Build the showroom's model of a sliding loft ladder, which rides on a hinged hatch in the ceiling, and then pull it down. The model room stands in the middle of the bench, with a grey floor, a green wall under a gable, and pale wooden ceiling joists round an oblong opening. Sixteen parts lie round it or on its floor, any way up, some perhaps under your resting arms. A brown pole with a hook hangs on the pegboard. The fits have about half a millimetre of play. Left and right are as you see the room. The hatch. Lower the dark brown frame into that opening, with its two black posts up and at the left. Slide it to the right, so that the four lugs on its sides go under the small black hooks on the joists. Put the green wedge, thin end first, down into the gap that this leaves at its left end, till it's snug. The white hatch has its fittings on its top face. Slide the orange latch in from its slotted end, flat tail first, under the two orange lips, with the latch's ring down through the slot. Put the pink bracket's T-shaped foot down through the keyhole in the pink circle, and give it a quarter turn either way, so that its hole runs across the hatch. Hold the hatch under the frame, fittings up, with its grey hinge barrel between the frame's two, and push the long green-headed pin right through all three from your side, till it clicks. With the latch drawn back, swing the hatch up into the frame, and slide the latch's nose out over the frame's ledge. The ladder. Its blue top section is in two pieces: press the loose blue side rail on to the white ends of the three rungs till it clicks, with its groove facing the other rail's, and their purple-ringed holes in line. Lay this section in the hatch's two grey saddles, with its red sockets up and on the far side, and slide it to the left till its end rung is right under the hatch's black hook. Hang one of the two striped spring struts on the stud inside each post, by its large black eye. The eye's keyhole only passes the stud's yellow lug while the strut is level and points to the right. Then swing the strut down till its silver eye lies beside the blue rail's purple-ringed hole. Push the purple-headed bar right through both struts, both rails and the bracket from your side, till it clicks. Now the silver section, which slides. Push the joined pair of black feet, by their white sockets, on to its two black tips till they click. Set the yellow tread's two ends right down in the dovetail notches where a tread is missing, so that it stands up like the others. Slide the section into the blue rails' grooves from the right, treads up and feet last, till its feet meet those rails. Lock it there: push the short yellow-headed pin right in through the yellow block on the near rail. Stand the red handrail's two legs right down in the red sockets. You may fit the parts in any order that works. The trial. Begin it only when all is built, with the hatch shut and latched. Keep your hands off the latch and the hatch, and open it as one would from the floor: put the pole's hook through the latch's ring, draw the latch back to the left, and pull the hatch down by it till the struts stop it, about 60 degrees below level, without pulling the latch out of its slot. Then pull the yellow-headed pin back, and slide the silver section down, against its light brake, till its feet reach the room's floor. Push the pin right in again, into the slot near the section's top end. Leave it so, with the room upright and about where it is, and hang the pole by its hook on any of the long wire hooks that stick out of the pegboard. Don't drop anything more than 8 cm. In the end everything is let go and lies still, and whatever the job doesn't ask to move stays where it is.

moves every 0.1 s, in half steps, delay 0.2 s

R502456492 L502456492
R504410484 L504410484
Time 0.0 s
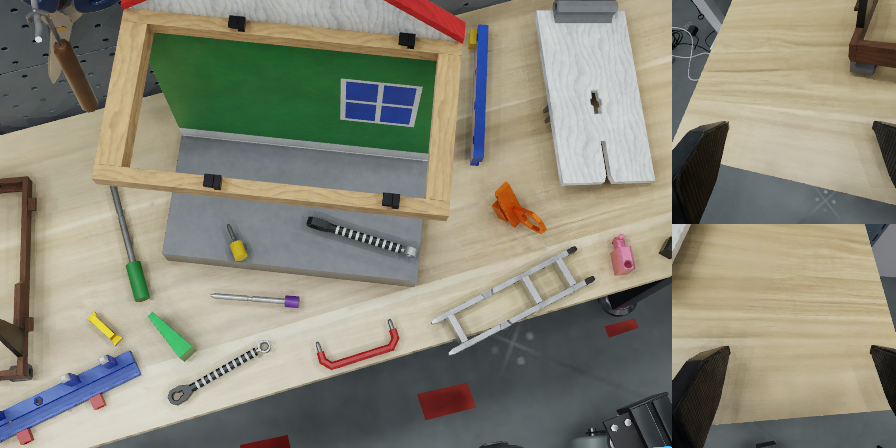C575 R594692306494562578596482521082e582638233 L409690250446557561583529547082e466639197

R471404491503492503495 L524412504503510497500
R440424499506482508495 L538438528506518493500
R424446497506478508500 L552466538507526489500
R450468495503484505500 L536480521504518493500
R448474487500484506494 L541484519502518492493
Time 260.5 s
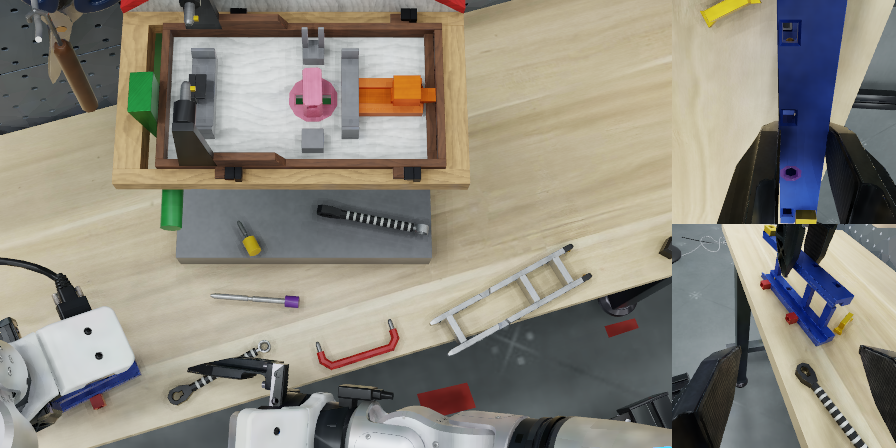C575 R469684259406531513507481598069e550644246 L440689263498600503544504410022e449630218

L507500506
L505500503
L507500504
L505500503
hold
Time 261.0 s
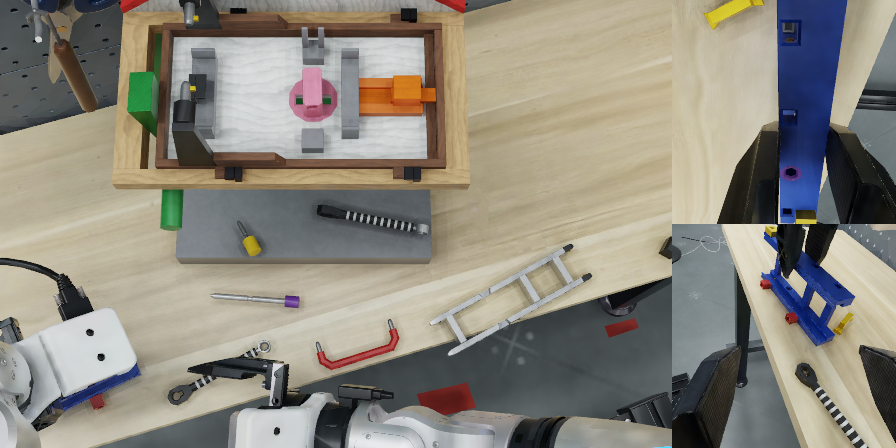C575 R469684259406531513507481598069e550644246 L441689264497600504543505410022e450630218

hold
hold
L500506500
L500510500
L498514500
L497514497
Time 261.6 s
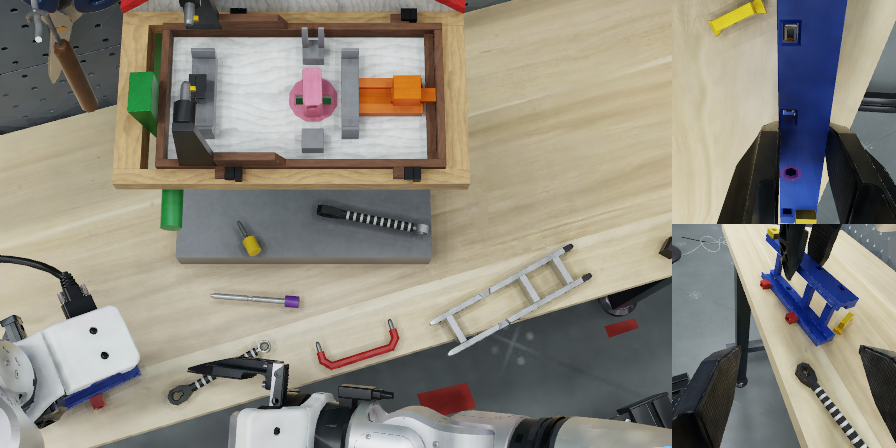C575 R469684259406531513507481598069e550644246 L441689264498600505544505410022e450630218

L499510498
L499504498
L500504498
L500504498
L500504498
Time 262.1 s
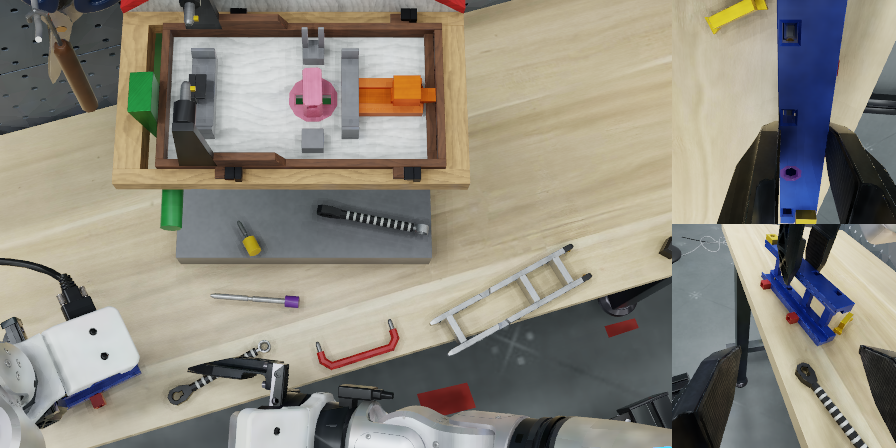C575 R469684259406531513507481598069e550644246 L441691264497600505544506411022e450631218

L501504496
hold
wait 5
L500504500
L500506502501498502490
L500510498500498500490
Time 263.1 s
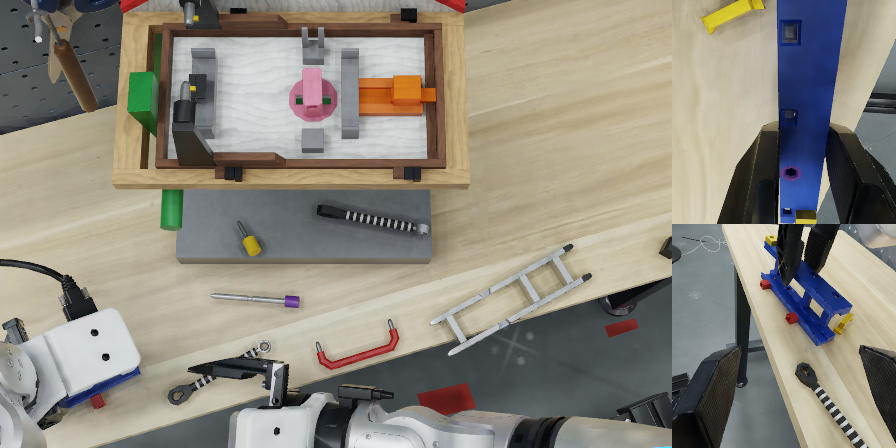C575 R469684259406531513507481598069e550644246 L441691264498600504544505410022e450631218

L501508496498498500490
L506510491
L507514487496500499490
L510516486495500497490
L510516484495500497490
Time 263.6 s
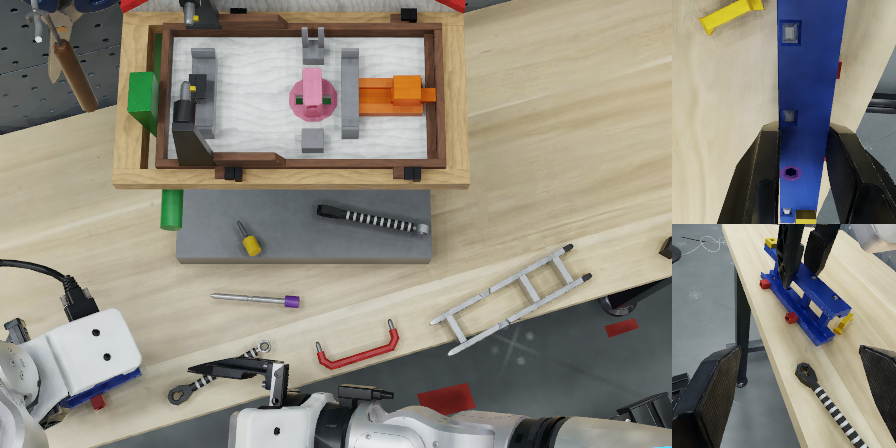C575 R469684259406531513507481598069e550644246 L441692264497600504544505410022e451631219

L510516486
L510516486
L509512490
L505506495498500500490
L502504499500500500490
L501500502502500500490
hold
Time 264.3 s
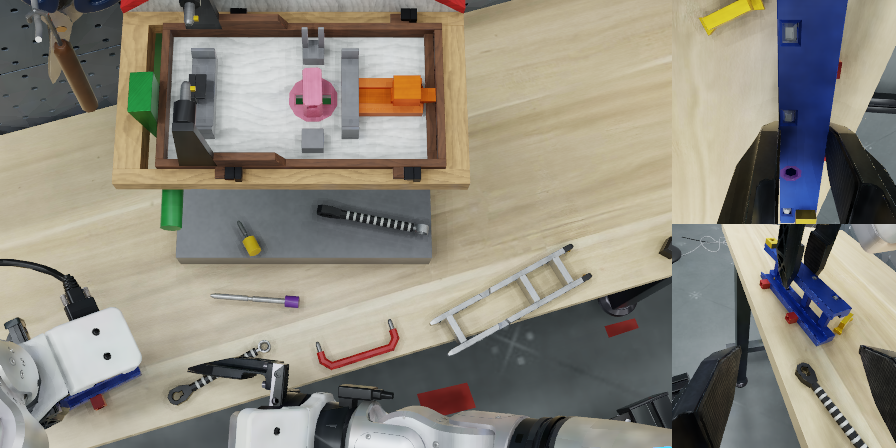C575 R469684259406531513507481598069e550644246 L441692264497600504544505410022e451631219

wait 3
L500486500
L500470500
L502456500
L499448506
L499462506
L499478506
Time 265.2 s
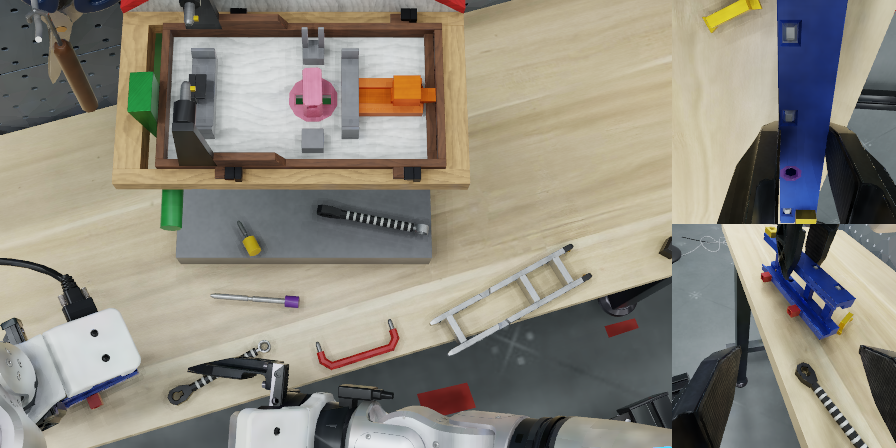C575 R469684259406531513507481598069e550644246 L441688263497600504543505410022e450630218

L497490503
L497492503
L495492505
L495492505
L497494503
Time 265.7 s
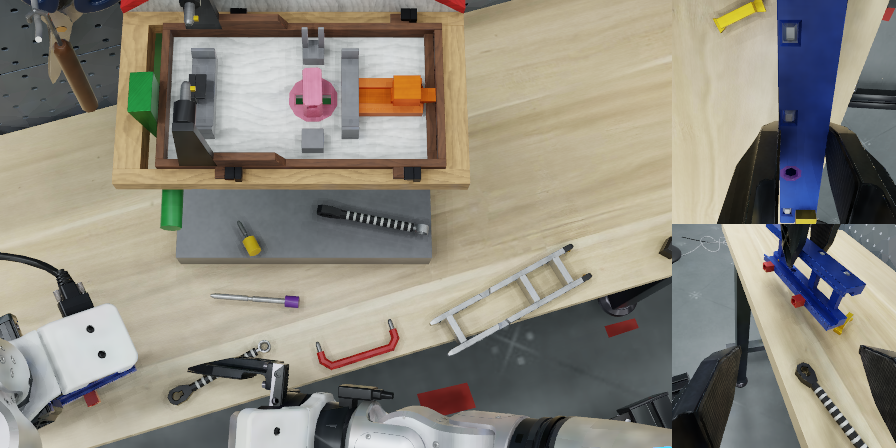C575 R469684259406531513507481598069e550644246 L441685264497600504544505410022e449629217

L497496503
L500498502
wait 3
R508498508497504503500 L505498503501496496490
R515494514493506504500 L509496504500492492490
R516490517492508506500 L511496505501490490490
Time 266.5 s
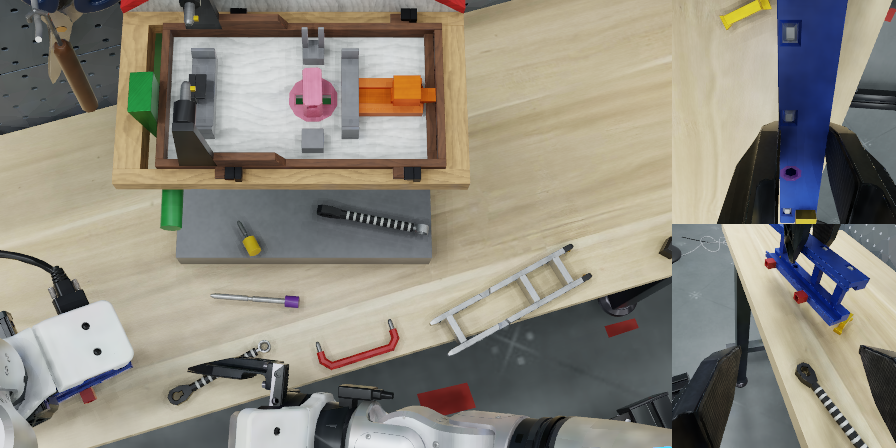C575 R470685259406531513507481598069e550644246 L441684264497600505544506410022e449628217

R513488516492508506500 L512498503501492490490
R509488513493506504500 L510500501501492490490
R509490513493506504500 L510502502501492490490
R509490513493506504500 L510502502499492489490e495492505
R511492513493506504500 L510502501498492491490e494490507
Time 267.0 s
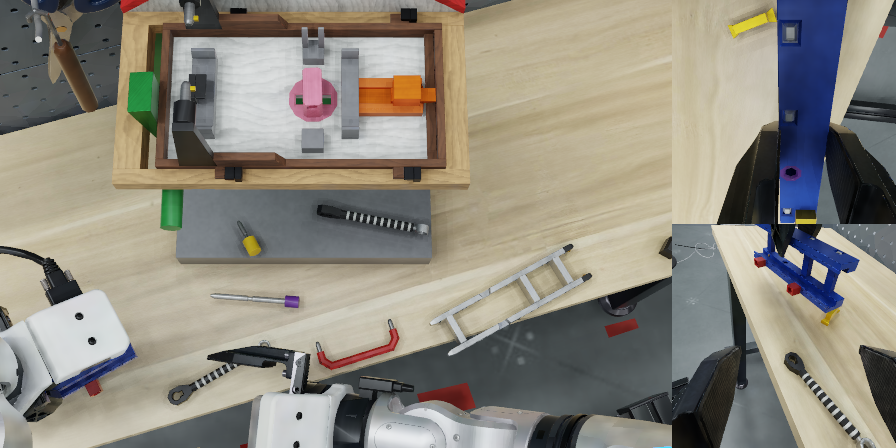C575 R473683261406529516512485598069e553644246 L442683265503600506550504413022e448628218

R506494510495504503500 L509504498499496496490
R502496507 L507506496
R499496504
R500496502
hold
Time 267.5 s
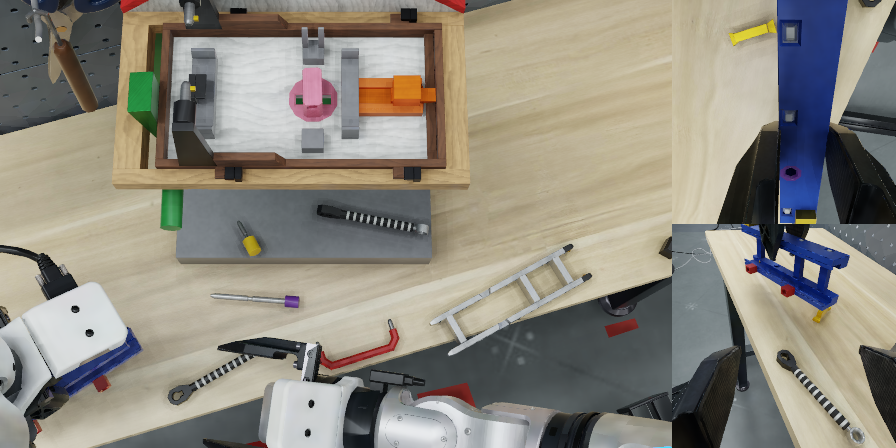C575 R474683263406528517514488598069e555644246 L444683265507600506553501415022e448627218

hold
hold
hold
hold
hold
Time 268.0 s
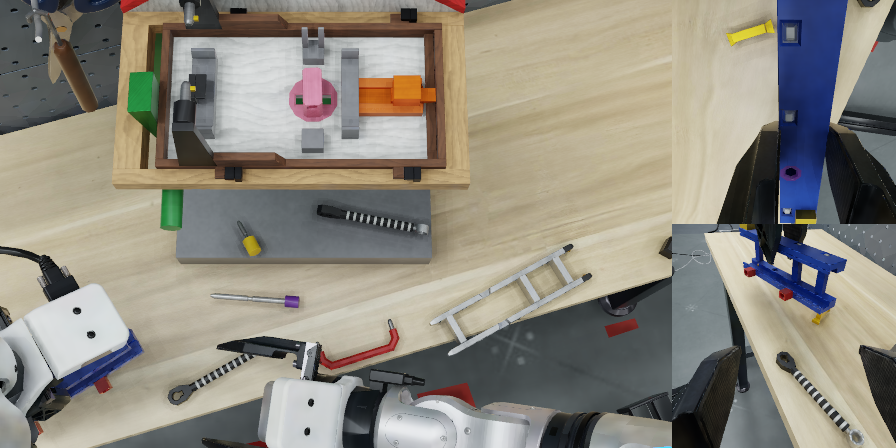C575 R474682263406528518515489598069e555644246 L444683265506600505553501415022e447626219

Le484474506
Le471448515
L505502497e469432523
L512510493496500493490e476432529
L503508488495498497490e483440527
L486504488498494501490
L479502486499490504490
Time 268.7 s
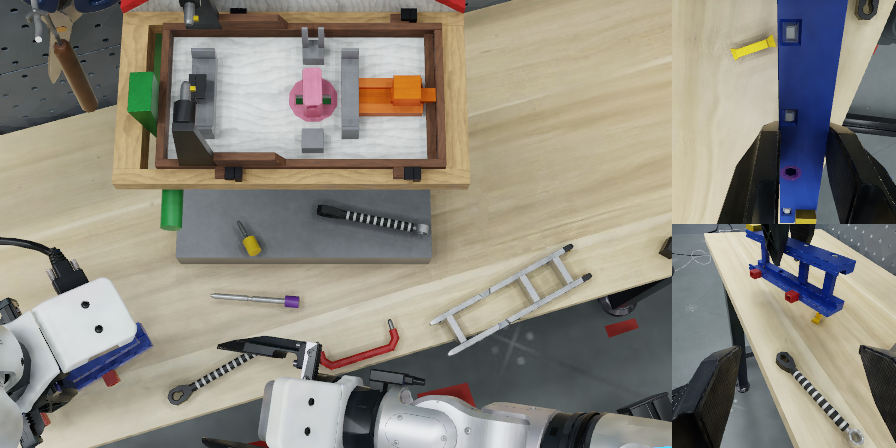C575 R474682263406528518515489598069e555644246 L446683267509599506550500413022e443617222

L478494498503492505490
L483490504503494505490
L489494503
L494498499
L499500498
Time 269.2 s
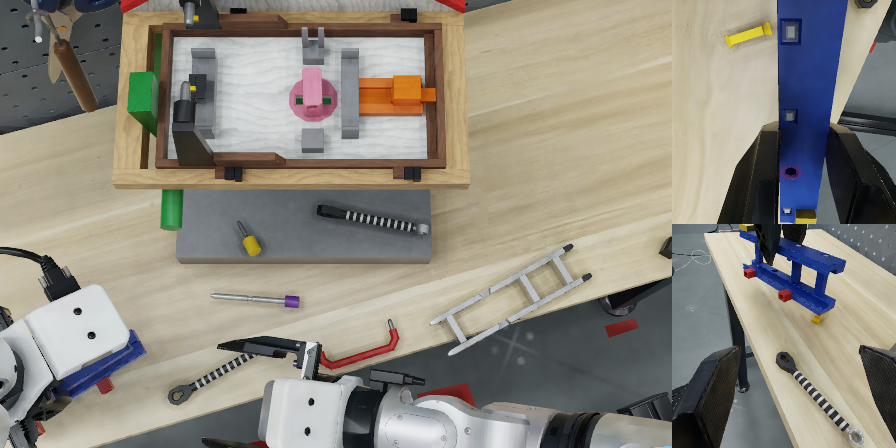C575 R474682263406528518515489598069e555644246 L444683265507600505553501415022e442614223

hold
hold
hold
R522492520495508505500 L509496506500492492490
R544482538490514508500 L516494508503484482490
